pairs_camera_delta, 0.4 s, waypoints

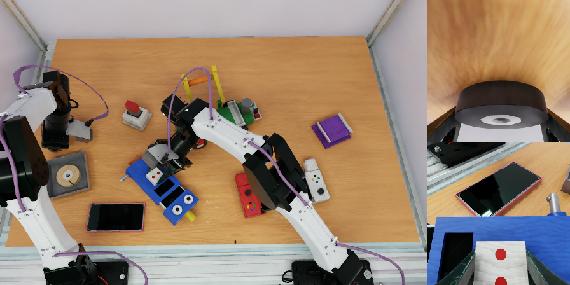R -156 90 830, -63 75 21, -71 -67 22, 36. L -478 -7 922, -46 44 77, 18 89 -41, 64. Camera 863, 1 -40 -92

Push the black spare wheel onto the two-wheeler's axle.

R: position x=+0 y=+0 z=+0 rotation rx=+0.2 ry=-0.1 rz=-0.1 grip=-15 | L: position x=+15 y=-15 z=-59 rotation rx=+3.2 ry=+3.1 rz=-3.5 grip=-15
